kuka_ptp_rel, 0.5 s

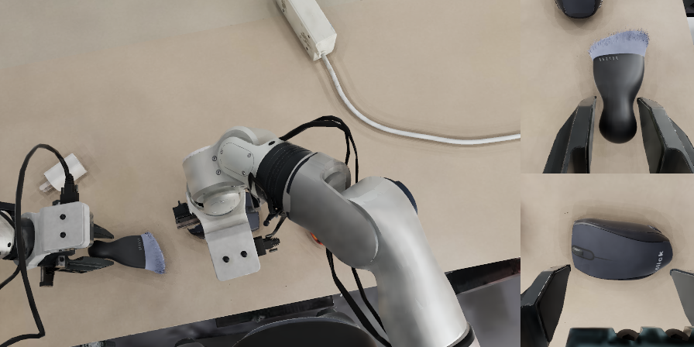R joints -122 -6 125 37 25 -44 49, 258 59 64, 4 -1 -100, -17 98 -2, 73. L joints -63 87 -86 18 -51 -26 -71, 228 208 54, -5 -68 -73, -100 4 4, 29. Camera 73 33 934, 25 -3 -97, -11 -99 0

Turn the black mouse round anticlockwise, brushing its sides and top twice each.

R: PTP_REL {A1 0.49, A2 -1.05, A3 -8.17, A4 -11.90, A5 32.91, A6 59.23, A7 -5.68}
R: GRIP(74.2)
L: PTP_REL {A1 0.00, A2 0.05, A3 -0.01, A4 -0.21, A5 0.03, A6 0.02, A7 0.15}
L: GRIP(0.0)
